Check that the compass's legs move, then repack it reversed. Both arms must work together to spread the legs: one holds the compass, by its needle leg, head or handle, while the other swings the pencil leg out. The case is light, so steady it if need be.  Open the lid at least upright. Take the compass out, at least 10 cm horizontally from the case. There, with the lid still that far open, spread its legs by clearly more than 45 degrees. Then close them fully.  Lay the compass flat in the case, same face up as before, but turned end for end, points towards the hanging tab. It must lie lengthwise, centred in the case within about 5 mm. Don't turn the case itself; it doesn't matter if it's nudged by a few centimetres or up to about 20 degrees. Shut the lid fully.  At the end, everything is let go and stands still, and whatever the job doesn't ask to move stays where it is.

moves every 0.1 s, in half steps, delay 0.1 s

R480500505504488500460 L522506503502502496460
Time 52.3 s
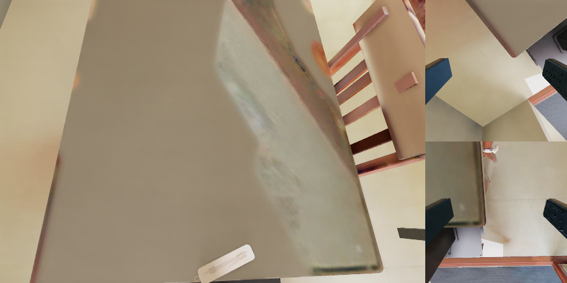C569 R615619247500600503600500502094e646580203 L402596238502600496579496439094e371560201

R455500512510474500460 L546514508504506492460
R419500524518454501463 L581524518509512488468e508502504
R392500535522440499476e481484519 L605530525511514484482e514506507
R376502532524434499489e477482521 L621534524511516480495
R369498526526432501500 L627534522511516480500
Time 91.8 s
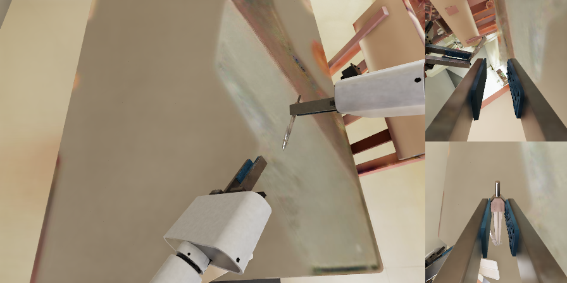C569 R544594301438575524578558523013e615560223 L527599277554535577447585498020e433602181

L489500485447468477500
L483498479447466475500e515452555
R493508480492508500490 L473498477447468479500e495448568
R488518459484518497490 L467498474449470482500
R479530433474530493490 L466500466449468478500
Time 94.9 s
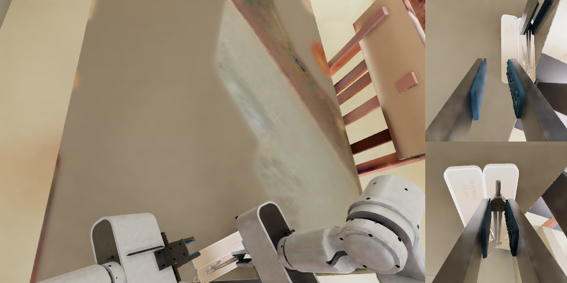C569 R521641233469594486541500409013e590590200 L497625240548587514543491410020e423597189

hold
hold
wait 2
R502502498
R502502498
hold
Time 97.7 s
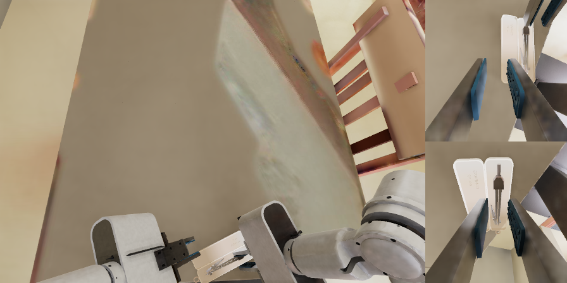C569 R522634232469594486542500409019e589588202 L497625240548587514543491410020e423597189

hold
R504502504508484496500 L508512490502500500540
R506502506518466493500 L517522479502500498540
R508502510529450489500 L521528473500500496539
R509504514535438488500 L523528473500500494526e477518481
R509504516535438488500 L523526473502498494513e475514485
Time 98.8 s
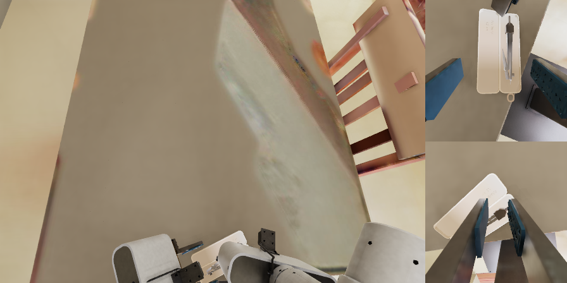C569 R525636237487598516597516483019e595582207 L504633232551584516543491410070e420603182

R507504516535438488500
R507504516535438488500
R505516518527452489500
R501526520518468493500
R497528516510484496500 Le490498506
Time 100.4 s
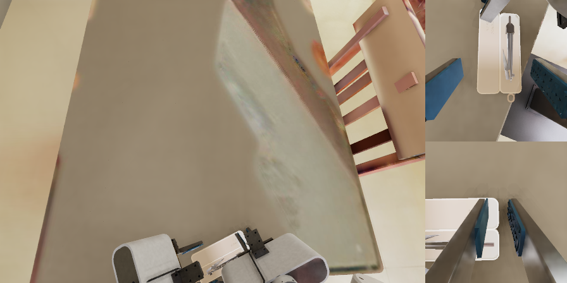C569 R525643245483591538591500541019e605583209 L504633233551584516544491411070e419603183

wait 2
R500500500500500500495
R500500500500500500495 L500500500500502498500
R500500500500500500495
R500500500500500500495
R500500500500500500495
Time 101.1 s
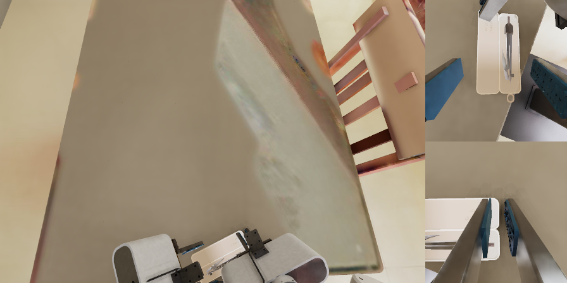C569 R525643245483591538591500541011e605583209 L504633232552584516543490410070e419603183

R500500500500500500495
R502498502500500500495
R502500500
R500500500
hold
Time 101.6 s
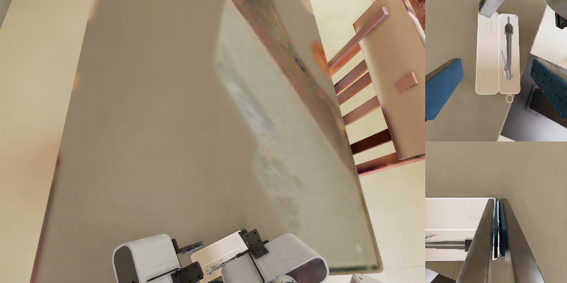C569 R525643245483591538591500541001e606583208 L504633232552584516543490410070e419603183

R500498500506500504500
R500496498514500507500
R502496498516500509500
R500496498518500509500
R502496500518500507500
R500496498516500509500
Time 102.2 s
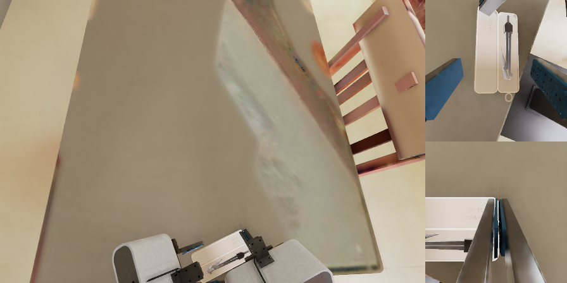C569 R526642245478585548591500541001e610586206 L504633232552584516543490410070e419603183

R502496498516500509500
R502498498518500509500
R500498498516500507500e518504495
R502498498514500507500e514498501
R500496500514500507500
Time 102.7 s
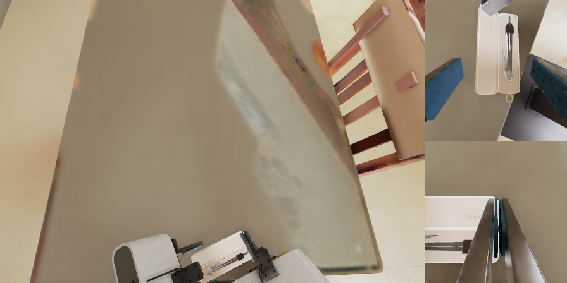C569 R526642244472575560591501541001e615589203 L504633232552584516543490410070e418603183

R500500500510500504500
hold
hold
hold
hold
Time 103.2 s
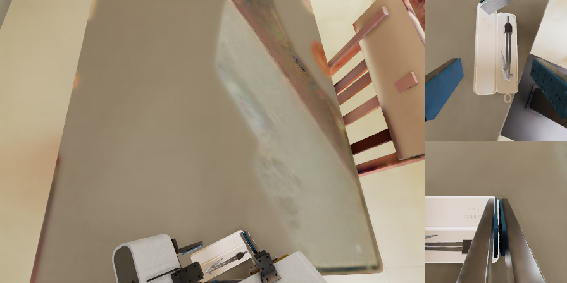C569 R525641245469569565591501542001e617591201 L504633232552584516543490410070e418603183

R502498498508500504500
R502496498514500507500
R502498498516500507500
R500498498518500509500
R500498496518500509500e512508491
R502498496516500509500e508504494
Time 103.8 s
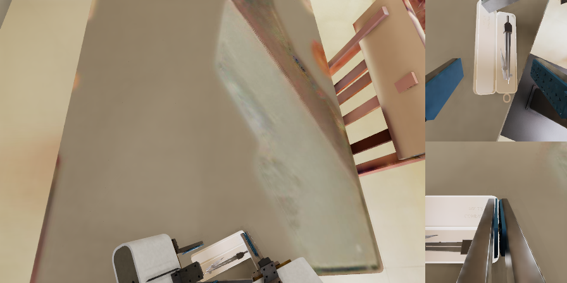C569 R526640244465557574591502541001e620594197 L504633232552584516543490410070e418603183

R502496500518500507500
R502498498516500507500
R500498498512500507500
R500498498510500504500
Re500498504
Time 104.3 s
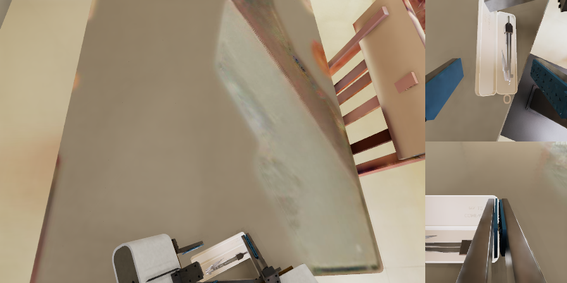C569 R526639244462545581591502542001e623597194 L504633232552584516543490410070e418603183

Re500494510
hold
hold
hold
L502508510502500502500
L505516520506500502500
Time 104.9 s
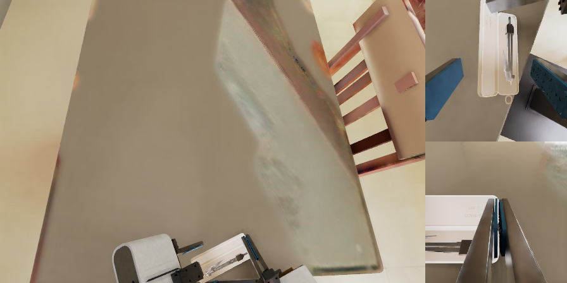C569 R526639243461543582591502542001e623596194 L504633232552584516543490410070e418603183

L505522522508500502500
L505526522506500504500
L503524512
L502520504
L500512500
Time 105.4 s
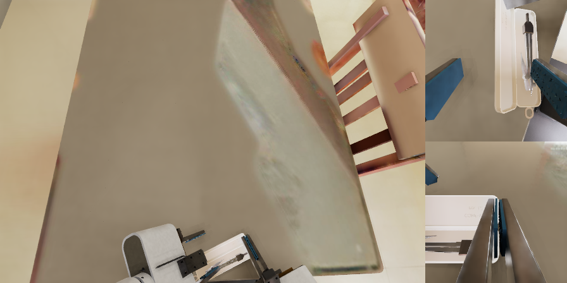C569 R526639243461543582591502542001e623596194 L505639238550584520543496410070e419603183

hold
hold
hold
L500504500
L500510502
L500512500
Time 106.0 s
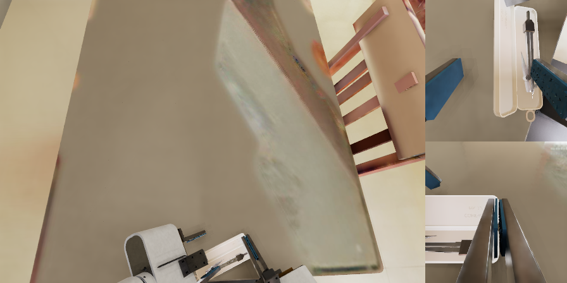C569 R526639243461543582591502542001e623596194 L505640238550584520543496410070e419603182

L500510500
L500506500
L498504500
L496502502
L496500502
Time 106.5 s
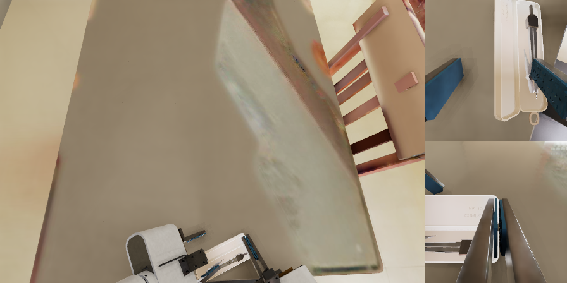C569 R526639243461543582591502542001e623596194 L505642238550584520543496410070e418604181

L494500502e502504492
L494500502e500506492
hold
hold
hold
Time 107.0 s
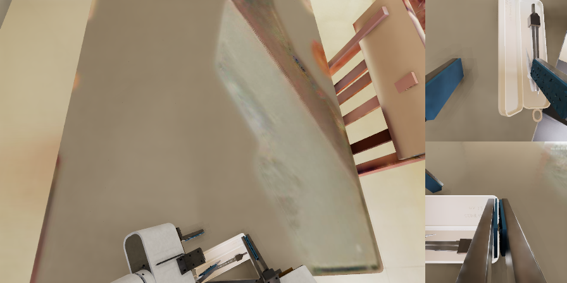C569 R526639243461543582591502542001e623596194 L504642238550584520543496410070e418604180

hold
L500490498
L502480494
L509486484498500498500
L515496477496500496500
L515502473494500498500
L515504473494500498500
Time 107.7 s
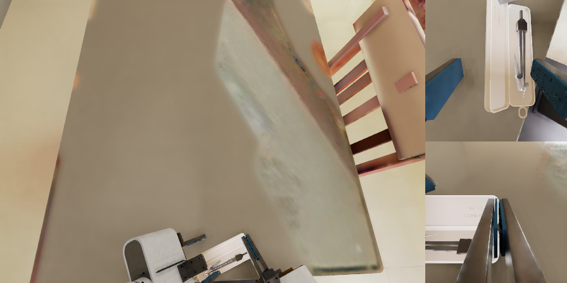C569 R526639243461543582591502542001e623596194 L506640235551584519543494410070e419605180

L513506477
L509510482
L506506490
L502502496
hold
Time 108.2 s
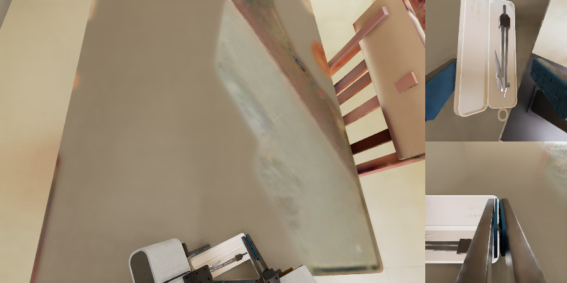C569 R526639243461543582591502542001e623596194 L508641230552584517543492410070e421606177

hold
hold
R500500500500500500518
R500502500500500500518
R500500500500500500511
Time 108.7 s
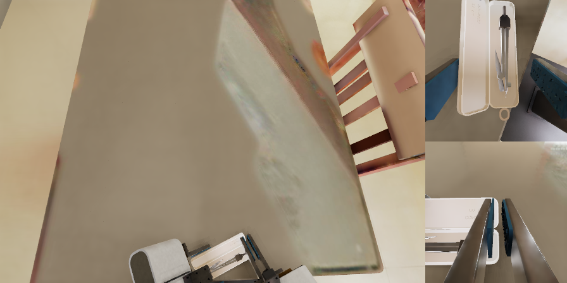C569 R526639243461543582591502542013e623596194 L508641230552584517543492410070e421606177

hold
hold
hold
R507486488
R513472477
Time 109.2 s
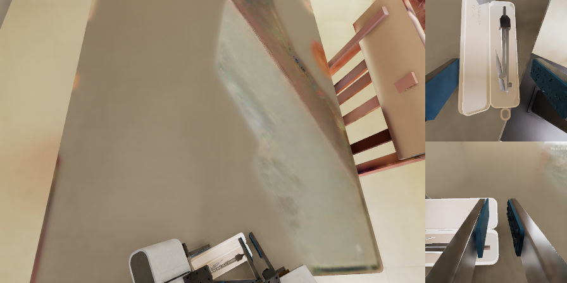C569 R526639243461543582591502542018e623596195 L508641230552584517543492410070e421606177

R514452501
R513436529
R528432547e510406593 L502494500
R543436556e489320646 L504488498
R550440548 L506486494
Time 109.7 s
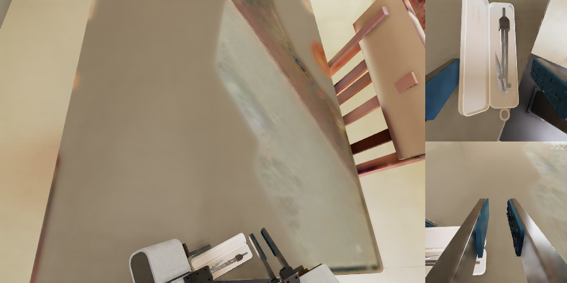C569 R531625247461543581591504541018e621581206 L508641230552584517543491410070e421606177

R550444536504498496500 L506486494
R547458514 L506484492
R540468502506498494500 L504484490
R524476503508498494500e314384451 L502490494
R506482506506498496500e427462473
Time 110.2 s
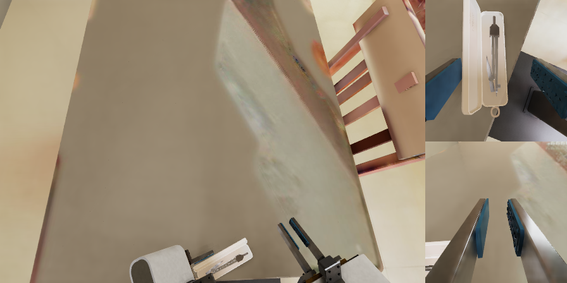C569 R543616251461543581591504541018e588527223 L510637227552584516543491410070e423606178

R498496500
hold
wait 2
L502498496498498502500
L504494492498496502500
L506490490500496500500
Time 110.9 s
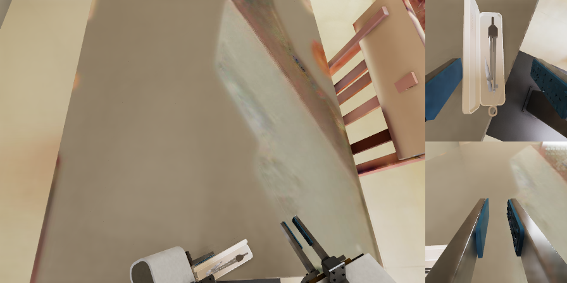C569 R543614252461542582591503542018e579522220 L510636227551584516544491411070e424606178

L508490490500496500500
L509496486
L509498484
L509500484
L509500482
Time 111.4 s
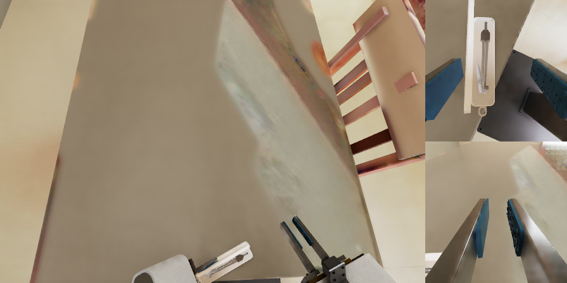C569 R543614252461542582591503542018e579522220 L512635224551584518546491412070e427606177

L509504482
L507506484
L500480500492500506500
L491454514485502513500e543454558
L478436533483504515500
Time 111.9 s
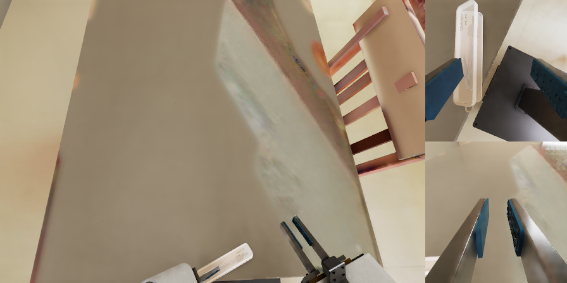C569 R543614252461542582591503542018e579522220 L513633221548587513546489412070e430604179

L466436542481504517500
L472448537485502513500
L479460527490502510500e481434571
L489480514496502506500e472458549
L498494504
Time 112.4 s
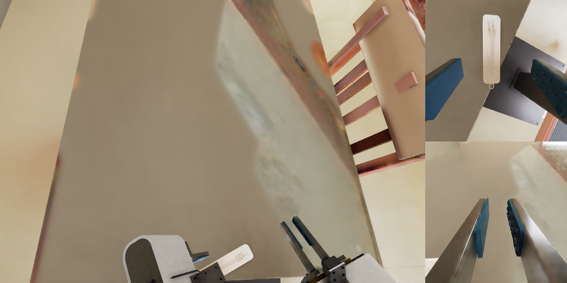C569 R543614252461542582591503542018e579522220 L507621228538593500546482413070e435588196

hold
hold
hold
hold
hold
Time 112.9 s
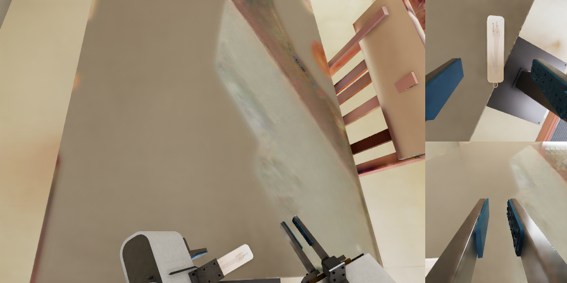C569 R543614252461542582591503542018e579522220 L506620230537593501546483413070e433586198

hold
hold
hold
hold
hold
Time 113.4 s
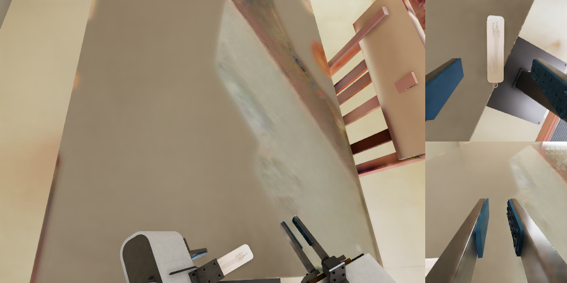C569 R543614252461542582591503542018e579522220 L506620230537593501546483413070e433586198

hold
hold
hold
hold
hold
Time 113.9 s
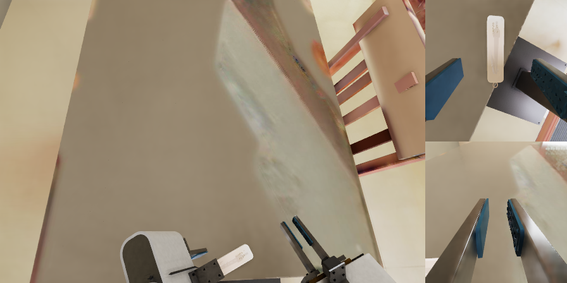C569 R543614252461542582591503542018e579522220 L506620230537593501546483413070e433586198

done
